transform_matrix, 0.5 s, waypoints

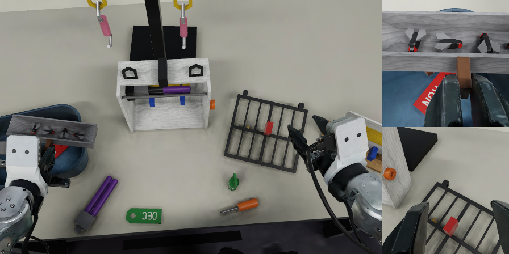R 293 -203 183, 89 29 -36, 30 -95 0, 43. L 306 257 106, 84 -6 -54, -14 -98 -11, 8. Camera 64 3 709, 41 -2 -91, -6 -100 0
right matrix: 0.341 0.304 0.889 0.293 0.105 -0.953 0.285 -0.203 0.934 -0.004 -0.357 0.183; gripper: 0.043
left matrix: 0.527 -0.140 0.839 0.306 -0.169 -0.984 -0.057 0.257 0.833 -0.112 -0.542 0.106; gripper: 0.008

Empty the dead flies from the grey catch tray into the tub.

right matrix: 0.340 0.304 0.890 0.293 0.104 -0.953 0.285 -0.203 0.935 -0.004 -0.355 0.183
left matrix: 0.522 -0.130 0.843 0.307 -0.184 -0.982 -0.038 0.326 0.833 -0.135 -0.536 0.107; gripper: 0.000
